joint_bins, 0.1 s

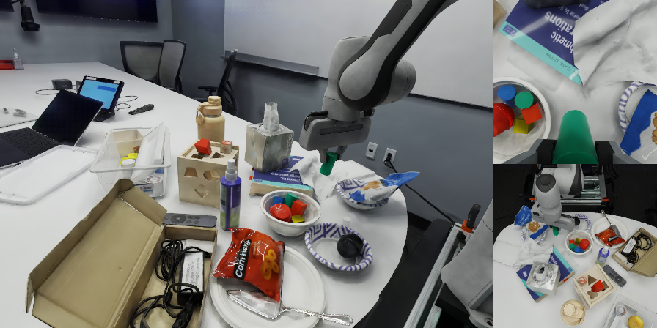R joints 41 -3 -51 -159 -5 157 58, 376 -53 173, -1 1 -100, -31 -95 -1, 29. Camera 81 568 459, 62 -64 -44, -70 -71 6

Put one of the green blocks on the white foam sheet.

126 130 127 131 132 125 121 73
